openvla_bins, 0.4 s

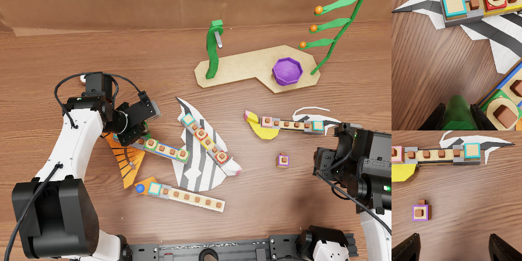R 333 69 731, 7 -16 99, 99 12 -5, 57. L -145 -5 823, 44 14 89, 45 82 -36, 22. Camera 888, 0 -34 -94

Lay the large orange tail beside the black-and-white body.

128 128 128 128 128 128 155 167 133 129 128 146 181 0
